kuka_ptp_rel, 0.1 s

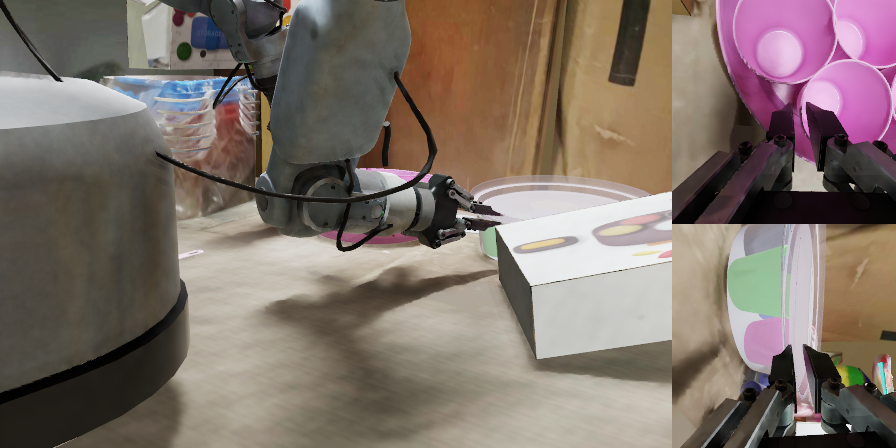R joints -33 71 -80 51 41 -31 76, 495 -233 75, 93 -30 -21, 20 -7 98, 10. L joints 23 -58 52 -82 -109 13 -50, 474 89 84, 35 -9 -93, 9 -99 13, 11. Camera -255 -643 291, 70 66 -26, 69 -73 1

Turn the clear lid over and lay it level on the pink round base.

R: PTP_REL {A1 0.14, A2 -0.75, A3 0.50, A4 1.43, A5 0.13, A6 0.31, A7 0.70}
R: GRIP(0.0)
L: PTP_REL {A1 0.10, A2 2.35, A3 0.14, A4 -3.70, A5 1.09, A6 -0.58, A7 -0.57}
L: GRIP(11.6)
